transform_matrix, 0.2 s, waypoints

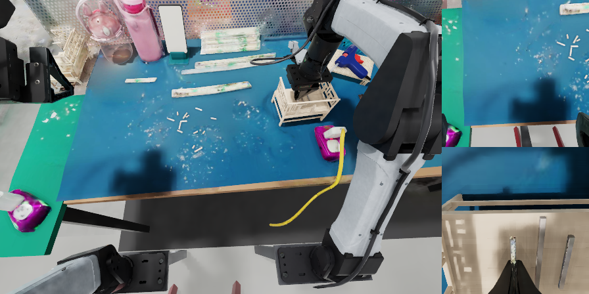R 431 -237 68, -2 2 -100, 11 -99 -2, 2. L 271 278 302, 46 1 -89, 0 -100 -1, 98. Camera 51 4 543, 42 -2 -91, -4 -100 0
right matrix: 0.994 0.109 -0.018 0.431 0.109 -0.994 0.016 -0.237 -0.017 -0.018 -1.000 0.068; gripper: 0.002
left matrix: 0.890 0.002 0.456 0.271 -0.004 -1.000 0.012 0.278 0.456 -0.012 -0.890 0.302; gripper: 0.098

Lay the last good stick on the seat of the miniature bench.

right matrix: 0.994 0.109 -0.012 0.431 0.109 -0.994 0.005 -0.237 -0.012 -0.006 -1.000 0.064; gripper: 0.017
left matrix: 0.890 0.002 0.456 0.271 -0.004 -1.000 0.011 0.278 0.456 -0.012 -0.890 0.302
